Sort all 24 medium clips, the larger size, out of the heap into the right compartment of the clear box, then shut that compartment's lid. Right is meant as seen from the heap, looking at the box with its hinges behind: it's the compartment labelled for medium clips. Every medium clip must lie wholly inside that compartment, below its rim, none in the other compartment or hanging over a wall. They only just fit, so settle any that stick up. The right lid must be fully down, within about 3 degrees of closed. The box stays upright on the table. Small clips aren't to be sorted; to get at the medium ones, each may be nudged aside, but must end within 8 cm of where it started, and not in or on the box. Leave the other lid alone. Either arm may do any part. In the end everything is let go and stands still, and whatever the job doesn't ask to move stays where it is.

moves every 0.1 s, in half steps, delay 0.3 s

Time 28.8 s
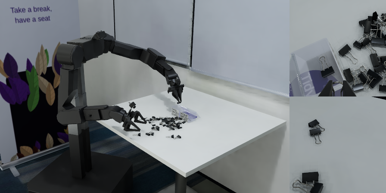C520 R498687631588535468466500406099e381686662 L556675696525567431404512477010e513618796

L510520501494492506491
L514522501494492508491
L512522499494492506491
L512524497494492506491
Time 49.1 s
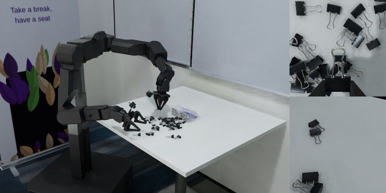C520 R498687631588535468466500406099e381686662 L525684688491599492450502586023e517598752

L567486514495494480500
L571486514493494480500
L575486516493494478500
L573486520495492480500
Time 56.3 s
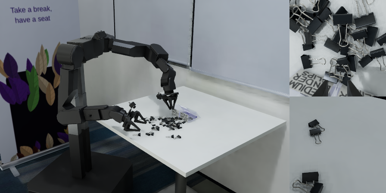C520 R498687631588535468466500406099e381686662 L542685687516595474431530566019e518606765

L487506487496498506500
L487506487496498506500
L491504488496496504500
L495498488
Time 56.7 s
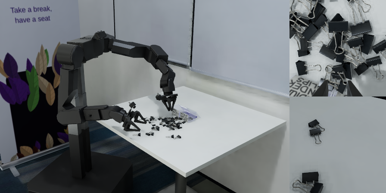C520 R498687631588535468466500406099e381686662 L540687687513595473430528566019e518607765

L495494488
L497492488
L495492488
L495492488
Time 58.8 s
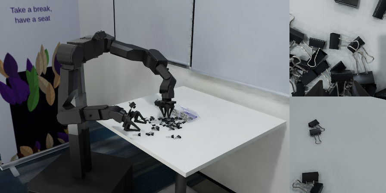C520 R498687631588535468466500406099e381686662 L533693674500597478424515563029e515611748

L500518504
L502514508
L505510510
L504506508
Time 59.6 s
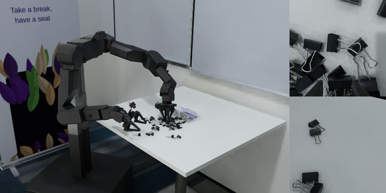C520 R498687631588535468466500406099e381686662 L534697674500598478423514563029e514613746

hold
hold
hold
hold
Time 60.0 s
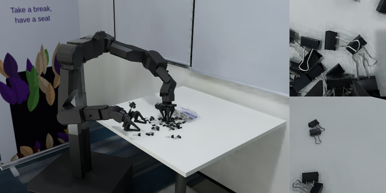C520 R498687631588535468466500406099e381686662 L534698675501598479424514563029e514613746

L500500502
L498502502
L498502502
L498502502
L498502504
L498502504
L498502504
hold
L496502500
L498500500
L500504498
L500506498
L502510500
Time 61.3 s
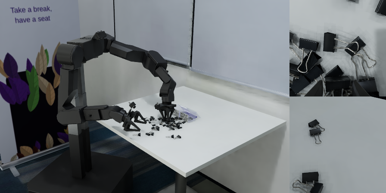C520 R498687631588535468466500406099e381686662 L533698675501598479424514564029e514613746

L502510500
L504506500
L504502498
L504500498500498498490
L504500498500500498490
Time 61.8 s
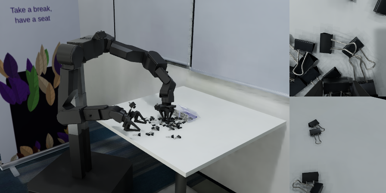C520 R498687631588535468466500406099e381686662 L533700676500598480424514564029e514614746

L498500498500500500495
hold
hold
hold
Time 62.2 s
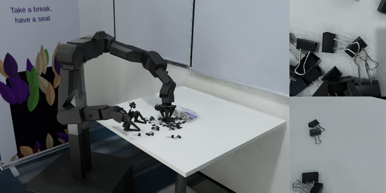C520 R498687631588535468466500406099e381686662 L534700675501598479424514564019e514614746

L500500500500500500511
L500500500500500500511
L500488502500500500506
L500476506
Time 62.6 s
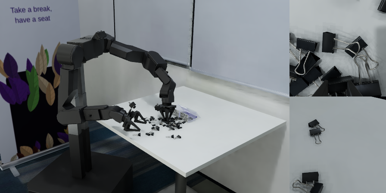C520 R498687631588535468466500406099e381686662 L534700675502598480424514564021e514614746

L502442508
L505414514
L518424505494500496500
L514458495494502496500
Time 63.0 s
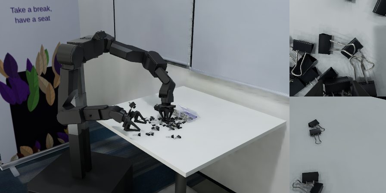C520 R498687631588535468466500406099e381686662 L532699676501598482424512564029e514613747

L502488496
L498494498
L500494498
L500494498
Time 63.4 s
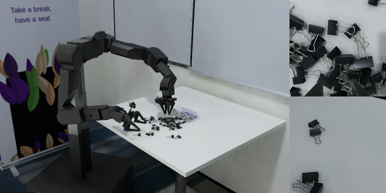C520 R498687631588535468466500406099e381686662 L534689678502598481424514563029e516608751

L500494498
L500496498
L502496498
L502496498
L504498500
hold
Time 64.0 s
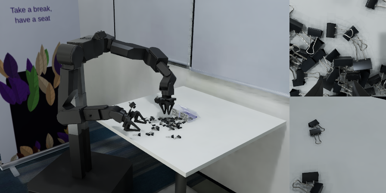C520 R498687631588535468466500406099e381686662 L533689677501598480424514564029e516608751

L504514500500498500512
L504526498500498500512
L504532500500498500506
L500530500
L498524498
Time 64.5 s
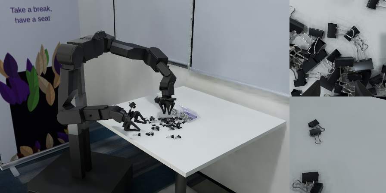C520 R498687631588535468466500406099e381686662 L534690677502598479425515564040e516609751

L500522498
L498524498
L496528500
L498528502
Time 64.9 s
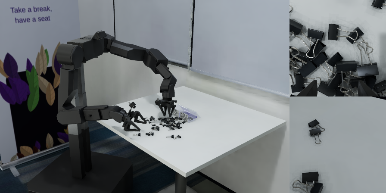C520 R498687631588535468466500406099e381686662 L535693676502598478424516564040e515611750

L498524504
L498518504
L498514504
L498512504
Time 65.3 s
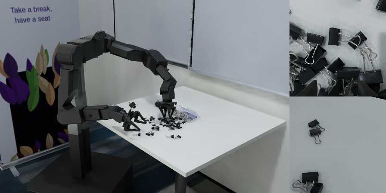C520 R498687631588535468466500406099e381686662 L534695676501598478424516563040e515612749

L498512504
L498512504
L498510504
L500506502
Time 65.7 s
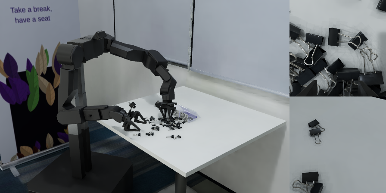C520 R498687631588535468466500406099e381686662 L535696676502598478424515563040e515612748

hold
hold
hold
hold
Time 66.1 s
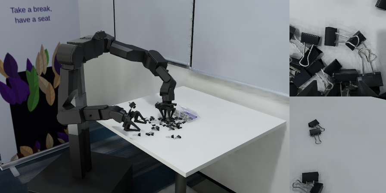C520 R498687631588535468466500406099e381686662 L534697676502598479424515563040e514613748

L498502498
L496504496502500502500
L496504498
hold
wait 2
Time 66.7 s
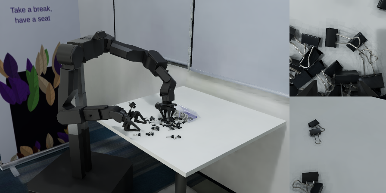C520 R498687631588535468466500406099e381686662 L534697676502598480424514563040e514613747

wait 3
L502502500
L500506498
L500508498
L498508494
L498508492
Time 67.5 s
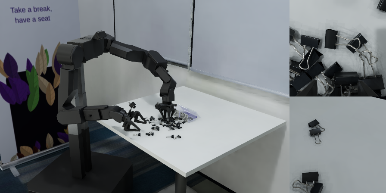C520 R498687631588535468466500406099e381686662 L534698676501598480424514563040e514613746

L500504494
hold
L500500498500500498479
L500498498500500498479
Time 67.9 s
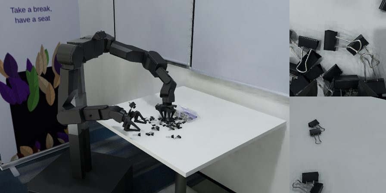C520 R498687631588535468466500406099e381686662 L534700675501598480424513563040e514614745

L496498496498502500490
hold
hold
hold
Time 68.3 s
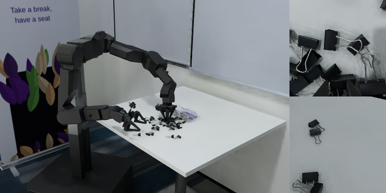C520 R498687631588535468466500406099e381686662 L534700675501598480424514563018e514614745

hold
hold
hold
hold
hold
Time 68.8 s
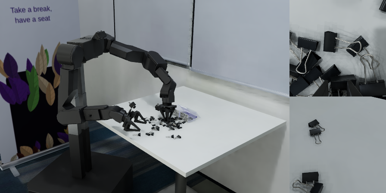C520 R498687631588535468466500406099e381686662 L534700675501598480424514563018e514614745

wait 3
L500500500500498500522
L500500502500498500522
L498490502500500502512
L498476504
L503442510
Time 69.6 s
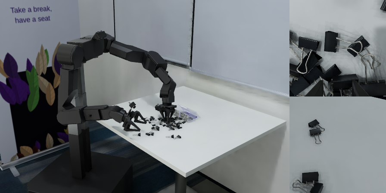C520 R498687631588535468466500406099e381686662 L534700675502598480424514563034e514614746

L509412518
L518424507496500496500
L514460497494500496500
L504490498
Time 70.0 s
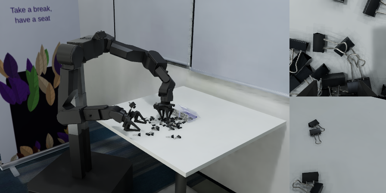C520 R498687631588535468466500406099e381686662 L532696677499598482424511564040e514613748

L496496498
hold
L502496498
hold
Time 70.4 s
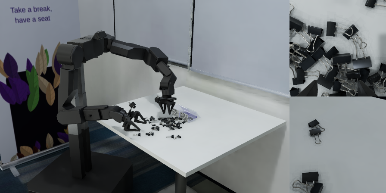C520 R498687631588535468466500406099e381686662 L534688678501598480424514564040e516608752

hold
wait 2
L491514511500500500465
L479530519500500500465
L465542528502502502480
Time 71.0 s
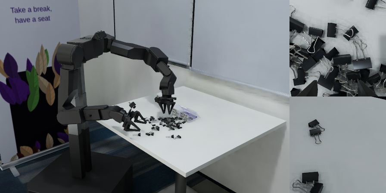C520 R498687631588535468466500406099e381686662 L534688678501598479424514564040e516609753

L464544530
L477538515502504500506
L490536505502502500506
L498524500502500500505
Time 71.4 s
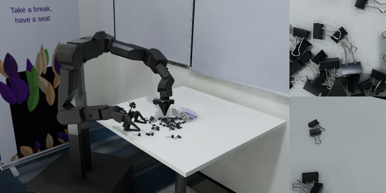C520 R498687631588535468466500406099e381686662 L530693680501598479423514562000e516612756

L502516504
L500508502
L500508502
L498508504
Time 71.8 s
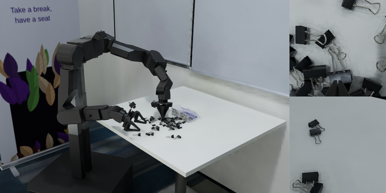C520 R498687631588535468466500406099e381686662 L528697681500598478423514563001e516615757

L500506504
L498512502
L500516500
L498520500
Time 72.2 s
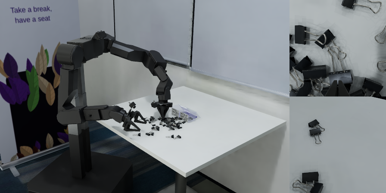C520 R498687631588535468466500406099e381686662 L528698682501598479424514563001e516615757

L498520502
L492514504
L484512509
L477512511
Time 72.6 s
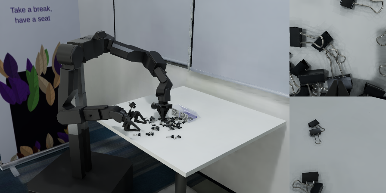C520 R498687631588535468466500406099e381686662 L528700681501598479424514563001e516616756

L468512510
L469512512
L469512514
L475512511
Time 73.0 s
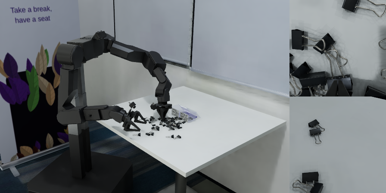C520 R498687631588535468466500406099e381686662 L528700680503598479424516563001e515616756

L483510511
L487492515
L487472519
L495460514502488508529
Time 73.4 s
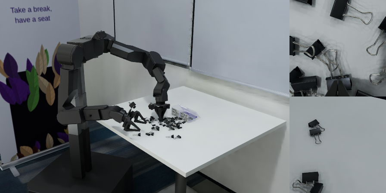C520 R498687631588535468466500406099e381686662 L525700681504598479424516563001e516617758

L502452508503476512529
L514442497502474508517
L518440501504472508500
L514464499502476506500
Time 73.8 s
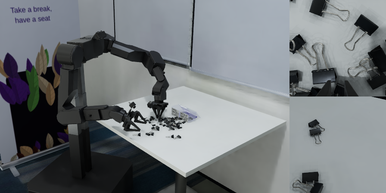C520 R498687631588535468466500406099e381686662 L521698685498599484420508559020e516616760

L510486497500482506500
L502496500500490506500
L508494498
L506494500
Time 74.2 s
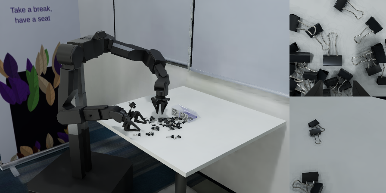C520 R498687631588535468466500406099e381686662 L523691685494599487410500543029e517614761

L506494500
L504492500
L504492500
L502494498
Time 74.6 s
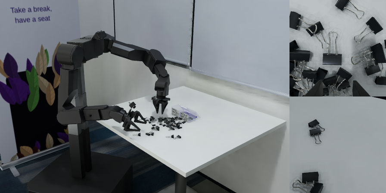C520 R498687631588535468466500406099e381686662 L523691685494599487409500542029e517614761

L502496498
L502496498
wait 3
L506518496500506500511
L510532491500512498511
L514532495504506496506
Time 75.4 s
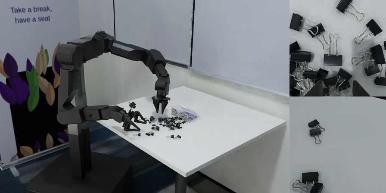C520 R498687631588535468466500406099e381686662 L523690684494599487409500541029e517614760

L498534496
L494538502
L492538506
L492532504
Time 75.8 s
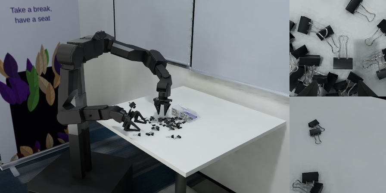C520 R498687631588535468466500406099e381686662 L526693682494599485410501544040e516615758

L494522502
L494516504
L494512506
L494512506
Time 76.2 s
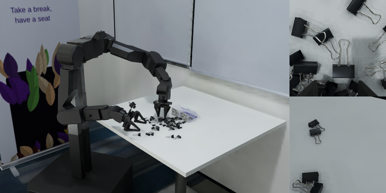C520 R498687631588535468466500406099e381686662 L526697682494599485410501544040e516617757

L494512506
L494512506
L494510502
L494506500
L496506498
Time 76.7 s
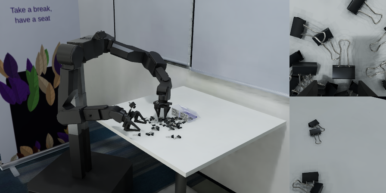C520 R498687631588535468466500406099e381686662 L526698683494599486410501544040e515617756

L498510498
L498512498
L500514500
L502510500
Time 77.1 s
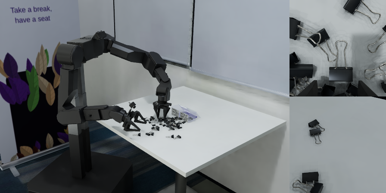C520 R498687631588535468466500406099e381686662 L525699683494599487411501545040e515618756

L502510500
L500506500
hold
L500500502500500500479
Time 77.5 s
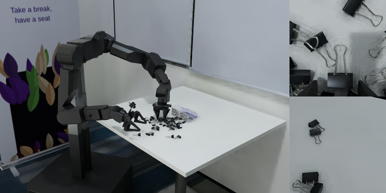C520 R498687631588535468466500406099e381686662 L525701682494599487411501545040e515618755

L500500500500500500479
L502500502500500500490
hold
hold
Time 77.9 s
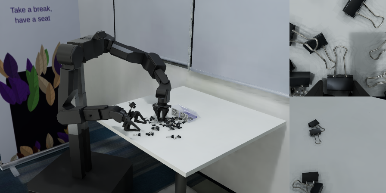C520 R498687631588535468466500406099e381686662 L525701682494599487411500545026e515619755

hold
L502488502500500500506
L502478504
L506450506
L508424506
L518408505
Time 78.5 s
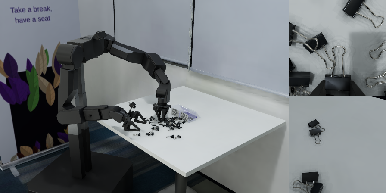C520 R498687631588535468466500406099e381686662 L525701683494599488411500545023e515617755

L516404497
L506438492
L502468492
L502486498
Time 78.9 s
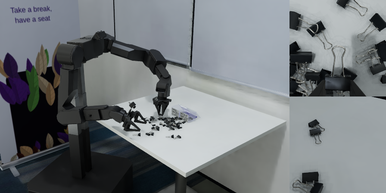C520 R498687631588535468466500406099e381686662 L525690685493599490411498546023e516613758

L504488500
L506488500
L506488500
L502492498
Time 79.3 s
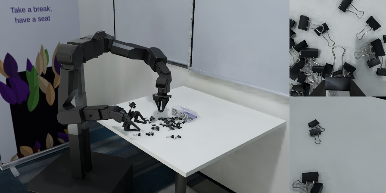C520 R498687631588535468466500406099e381686662 L525686684494599488411500547023e517610759

L500494498
L500496498
L502496500
hold
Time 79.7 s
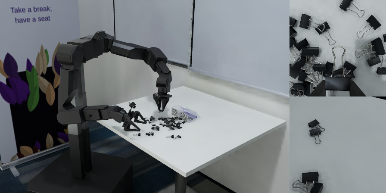C520 R498687631588535468466500406099e381686662 L525685684494599488411500546023e517610760

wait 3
L522496507500484500500
L541494514500468502500
L555496523500462502500
L559498525498460502500
L557500523498458504500
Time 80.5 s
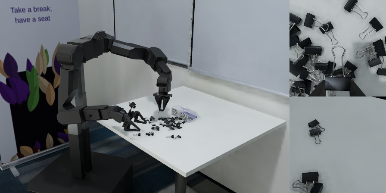C520 R498687631588535468466500406099e381686662 L528684684494599486407499537023e517610761

L553504525500460504500
L553504523500460504500
L551506523500460506500
L551508525500460506500
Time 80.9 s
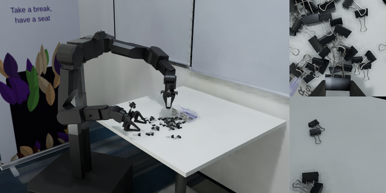C520 R498687631588535468466500406099e381686662 L539681688497598483400498509023e518609766

L550512527498460508500
L550512529498460508500
L550512529500460506500
L529512518500476504500
